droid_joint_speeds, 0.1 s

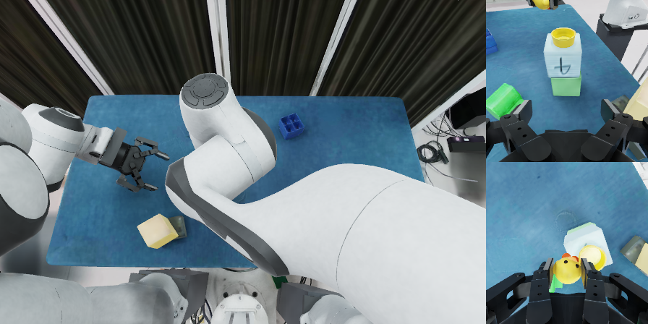R joints 27 -4 19 -136 1 134 121, 348 100 216, 2 1 -100, -86 52 -1, 33. L joints 10 7 20 -145 -43 104 114, 333 273 141, -12 -81 -58, -99 14 0, 85. Camera 113 16 870, 36 4 -93, 11 -99 0

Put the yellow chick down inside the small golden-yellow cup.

[0.05, 0.07, 0.07, 0.05, 0.01, 0.00, 0.12, 1.00, 0.00, 0.00, 0.00, 0.00, 0.00, 0.00, 0.00, 0.01]
